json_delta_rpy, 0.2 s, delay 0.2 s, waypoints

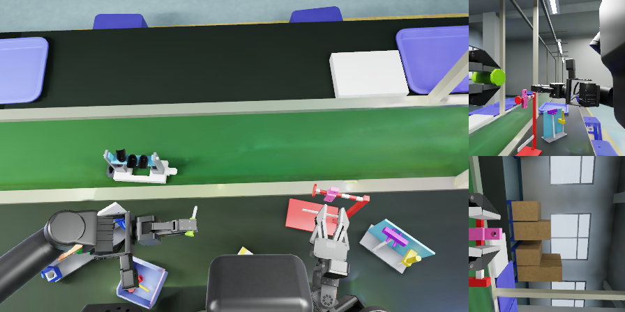R 303 -211 332, 98 -20 5, -20 -98 -1, 36. L 255 144 377, 12 -99 0, 0 0 -100, 15. Camera 76 23 1252, 38 2 -92, 1 -100 -2

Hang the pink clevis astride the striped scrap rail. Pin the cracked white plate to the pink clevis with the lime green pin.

{"right": {"position": {"x": 6.5, "y": 14.9, "z": 8.2}, "rotation": {"roll": -0.1, "pitch": -0.7, "yaw": 0.0}}, "left": {"position": {"x": -0.3, "y": 0.0, "z": -0.4}, "rotation": {"roll": 0.0, "pitch": 0.2, "yaw": 0.4}, "grip": 0.00}}
